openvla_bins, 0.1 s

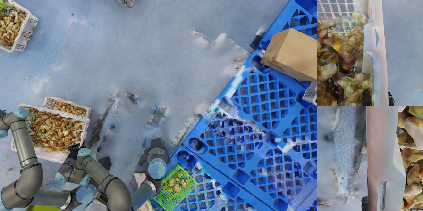R -549 268 1441, 11 -57 81, -96 -28 -7, 17. L -992 140 1417, -12 35 93, -96 -29 -1, 16. Camera 1749, 1 13 -99

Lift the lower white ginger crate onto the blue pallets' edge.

132 126 126 128 128 128 0 132 127 126 128 128 128 1
